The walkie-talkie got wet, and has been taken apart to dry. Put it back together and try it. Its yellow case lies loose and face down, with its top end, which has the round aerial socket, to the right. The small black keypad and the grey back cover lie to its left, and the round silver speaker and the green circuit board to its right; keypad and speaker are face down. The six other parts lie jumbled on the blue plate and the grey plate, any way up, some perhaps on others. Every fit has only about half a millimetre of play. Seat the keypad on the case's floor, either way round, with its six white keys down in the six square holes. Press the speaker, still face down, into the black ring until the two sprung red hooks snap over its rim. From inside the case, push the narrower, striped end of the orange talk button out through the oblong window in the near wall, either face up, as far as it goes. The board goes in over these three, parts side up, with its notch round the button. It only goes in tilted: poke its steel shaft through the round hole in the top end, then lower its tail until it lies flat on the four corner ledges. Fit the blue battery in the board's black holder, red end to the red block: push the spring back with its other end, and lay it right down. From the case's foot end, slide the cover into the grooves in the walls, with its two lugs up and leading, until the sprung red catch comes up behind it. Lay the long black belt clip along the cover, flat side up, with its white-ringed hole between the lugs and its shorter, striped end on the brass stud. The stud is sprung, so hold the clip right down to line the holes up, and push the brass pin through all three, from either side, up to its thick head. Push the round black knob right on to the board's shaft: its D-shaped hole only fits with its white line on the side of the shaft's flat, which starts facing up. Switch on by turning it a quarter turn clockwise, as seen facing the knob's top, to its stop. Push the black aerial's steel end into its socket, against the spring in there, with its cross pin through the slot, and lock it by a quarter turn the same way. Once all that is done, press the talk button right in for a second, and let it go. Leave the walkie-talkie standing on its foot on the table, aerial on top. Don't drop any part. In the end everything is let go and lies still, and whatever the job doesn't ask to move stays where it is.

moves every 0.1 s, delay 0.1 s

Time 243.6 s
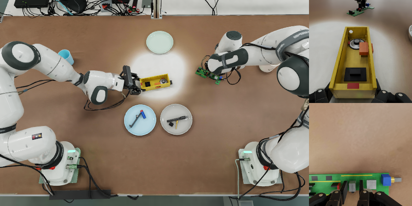C569 R587760394500600500585500448025e611609317 L481759376579559516519501402071e360649349

R500502501 L498509504
R500502501 L498509504
L498509504
L498509504
L498509504
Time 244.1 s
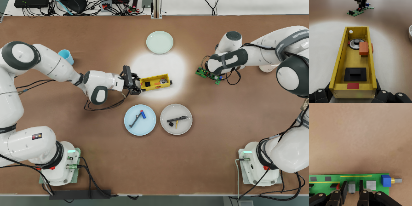C569 R587760394500600500585500448025e611610317 L481759376579559516519501402071e360649349

L498509504
L498509504
L498509504
L498509504
L498509504
R500500500500501500474 L498509504
R499500500500501500474 L498509504
R500500500500501500475 L498509504
R500500500500501500488 L498509504
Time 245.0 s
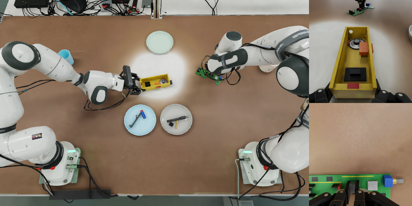C569 R587760394500600500585500448012e611609317 L481759376579559516519501402071e360649349

R500500500500501500488 L498509504
R500500500500500500488 L498509504
L498509504
L498509504
L498509504
L498509504
L498509504
L498509504
L498509504
L498509504
L498509504
L498509504
L498509504
L498509504
R500496500 L498509504
R500491500 L498509504
R499480500 L498509504
R499470499 L498509504
R489460495498497500490 L498509504
R480453491498495501490 L498509504
R459455486497489502490 L498509504
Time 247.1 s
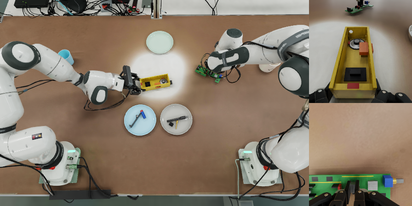C569 R584754396498600500586502448012e611608315 L481759376579559516519501402071e360649349

R442461482497485504490 L498509504
R426470479496480505490 L498509504
R417478479496478506490 L498509504
R412483480496477507490 L498509504
R410486483496477508490 L498509504
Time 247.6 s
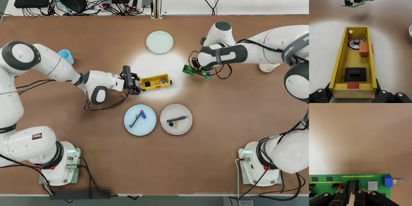C569 R552742389489599496595509472012e608607312 L481759376579559516519501402071e360649349

R409489485497477508490 L498509504
R409491487497477509490 L498509504
R409492488497477509490 L498509504
R408492488497477509490 L498509504
R412494489498478509490 L498509504
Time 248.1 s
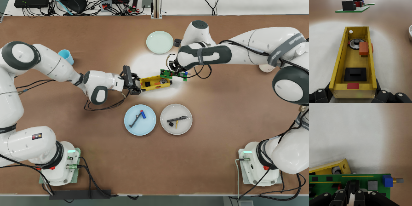C569 R520738384480597490598520497012e601612314 L481759376579559516519501402071e360649349

R415497490499479509490 L498509504
R431503492499483507490 L498509504
R446507493499486505490 L498509504
R467510496499491502490 L498509504
R482511498499494501490 L498509504
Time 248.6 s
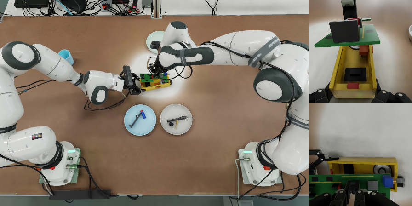C569 R495739381472595486594530516012e594621319 L481759376579559516519501402071e360649349

R493506499499496500490 L498509504
R497501498499497499490 L498509504
R498497498 L498509504
R499496497 L498509504
R500496496 L498509504
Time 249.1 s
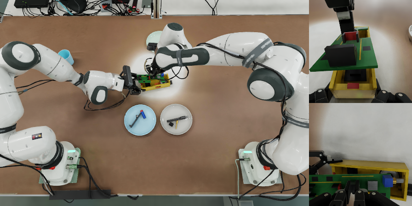C569 R493741382472595485594531517012e592624321 L481759376579559516519501402071e360649349

R500497496 L498509504
R500498496 L498509504
R500499498 L498509504
L498509504
L498509504
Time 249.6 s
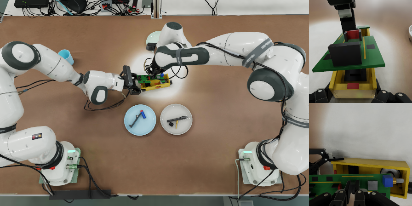C569 R493740380473595484593530519012e591624321 L481759376579559516519501402071e360649349

L498509504
L498509504
L498509504
L498509504
L498509504
